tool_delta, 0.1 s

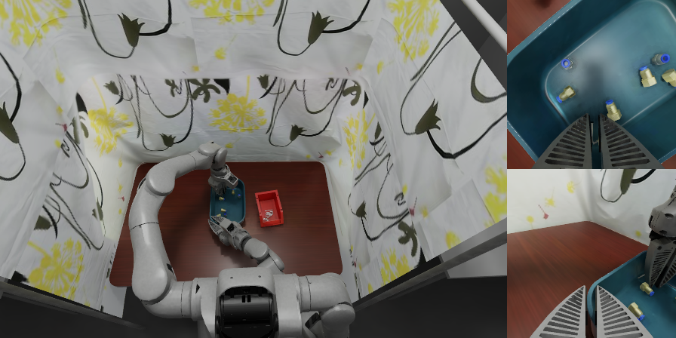R -173 1227 530, -65 46 60, 64 -9 76, 12. L -142 1273 698, 0 100 -1, -56 -1 -83, 11. Camera 1289, 1 83 55, 100 -1 0

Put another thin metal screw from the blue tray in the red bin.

R500500500500500500496 L499500503501500500493
